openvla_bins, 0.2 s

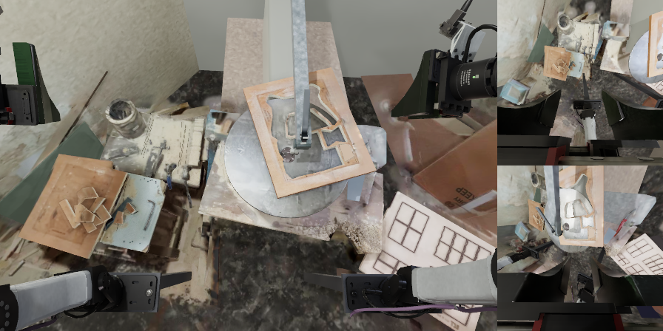R 296 -103 556, -45 -7 89, 89 2 45, 42. L -339 -81 446, 0 -19 98, 100 3 1, 87. Camera 1135, 1 -31 -95

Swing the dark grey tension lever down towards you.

99 113 159 122 81 129 46 128 128 128 128 128 128 255
